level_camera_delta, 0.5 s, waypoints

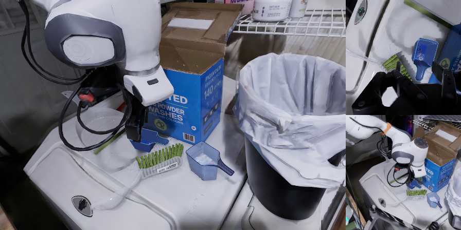R -113 330 420, -17 96 21, 18 -18 97, 67. Camera 443, -4 57 82, 100 8 0

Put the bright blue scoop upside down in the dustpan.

R501507530501521510507
